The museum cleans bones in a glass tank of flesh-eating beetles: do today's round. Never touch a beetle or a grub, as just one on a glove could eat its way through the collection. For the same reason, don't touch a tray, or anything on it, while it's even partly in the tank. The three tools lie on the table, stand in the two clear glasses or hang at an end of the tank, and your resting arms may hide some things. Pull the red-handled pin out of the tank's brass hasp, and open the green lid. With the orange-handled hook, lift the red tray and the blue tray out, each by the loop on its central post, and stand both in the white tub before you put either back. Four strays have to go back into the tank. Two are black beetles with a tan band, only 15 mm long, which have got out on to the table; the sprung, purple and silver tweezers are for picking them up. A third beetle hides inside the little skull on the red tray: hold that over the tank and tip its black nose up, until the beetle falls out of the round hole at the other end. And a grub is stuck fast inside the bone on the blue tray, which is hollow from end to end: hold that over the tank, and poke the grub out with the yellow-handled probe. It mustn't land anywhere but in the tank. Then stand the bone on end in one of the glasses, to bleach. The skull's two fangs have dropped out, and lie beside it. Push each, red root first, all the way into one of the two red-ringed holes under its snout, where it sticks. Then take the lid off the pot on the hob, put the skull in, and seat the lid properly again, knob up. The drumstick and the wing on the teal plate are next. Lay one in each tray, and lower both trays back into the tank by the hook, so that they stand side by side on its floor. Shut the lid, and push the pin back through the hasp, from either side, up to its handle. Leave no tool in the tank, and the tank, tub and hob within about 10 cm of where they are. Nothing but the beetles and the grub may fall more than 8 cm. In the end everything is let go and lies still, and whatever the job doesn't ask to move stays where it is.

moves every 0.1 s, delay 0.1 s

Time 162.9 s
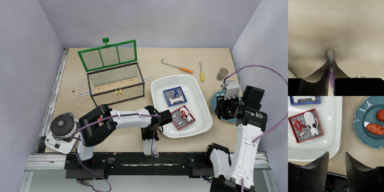C562 R587696337484576563598503522030 L506743322499599485400498490006

R498479507510499498500 L502496499498498497495
R498479507510499499500 L502496499498498497495
R498479508510499499500 L502496499498498497495
R497479508510499498500 L502496499498498497495
R498479508510499498500 L502496499498498497495
R498479508510499499500 L502496499498498497495
R499479507510499498500 L502496499498498497495
R499479507510499498500 L501496499498499498495
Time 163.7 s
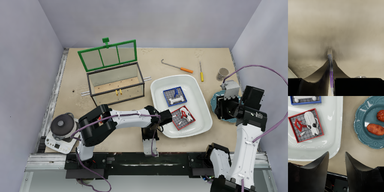C562 R586696337483576563597503522030 L507743322500599485401499490006

R499479507510499498500 L500496498
R499479507510499499500 L500498498
R499479507510499499500 L499499498
R499481507509499499500 L499499498
R499484507508499499500 L499499498
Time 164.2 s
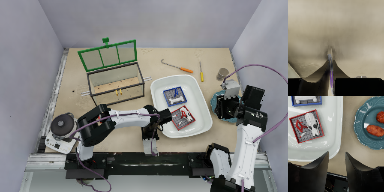C562 R586695337483575564597503523030 L507742322502599484401501489006

R499485506508500498500 L499499498
R499485506508500498500 L499499498
R500485506508500498500
R500486507507500499500
R500486507507500499500
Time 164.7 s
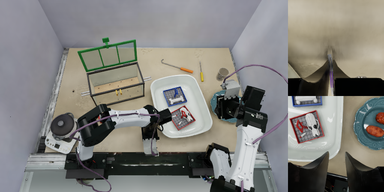C562 R586695337483574565597502523030 L507742322503599484401501489006

R500486507507500499500
R500486507507500499500
R500486507507500499500
R500487506507500499500
R500489506506500499500
R500493504504500500500
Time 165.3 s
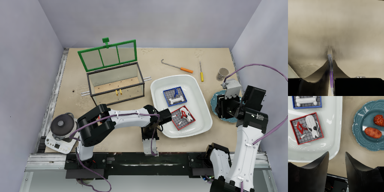C562 R586693338483573567597501523030 L507742322502599483401500489006

R500496503
R500497503
R500497503
R500497503
R501497503
R501497503
R501497503
R500497503
R500498503
R500498503
R501498502
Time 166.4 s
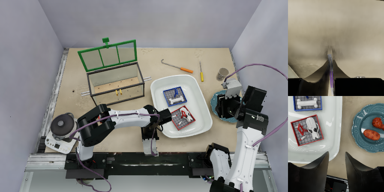C562 R586691338483571568597500524030 L507742322502599483401500489006

R501499502
R500499502
R500499502 L501500501500500499521
R500499502 L501500501500500499521
R501499502 L501500501500500499518
R501499502
